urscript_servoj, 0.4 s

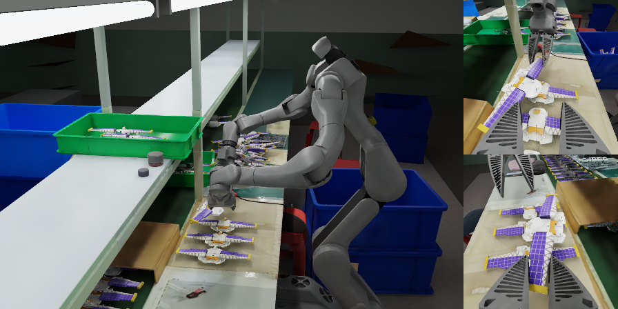R joints -34 -52 -39 -98 16 -20 58, 428 -67 128, 4 70 -72, 99 -13 -7, 40. L joints 52 66 22 -108 -24 10 -56, 390 130 177, 10 -73 -67, -99 -13 -1, 78. Camera 104 1778 1013, 14 -93 -34, -99 -15 0
servoj([-0.5896, -0.9062, -0.6730, -1.7026, 0.2768, -0.3542, 1.0080]) # right
rq_move(170) # right
servoj([0.9014, 1.1502, 0.3852, -1.8766, -0.4113, 0.1778, -0.9800]) # left
rq_move(90) # left

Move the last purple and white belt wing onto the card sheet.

servoj([-0.5144, -0.9555, -0.7250, -1.6983, 0.2168, -0.2126, 1.1827]) # right
rq_move(255) # right
servoj([0.6386, 1.0020, 0.5533, -1.6997, -0.2650, 0.0813, -1.1926]) # left
rq_move(86) # left
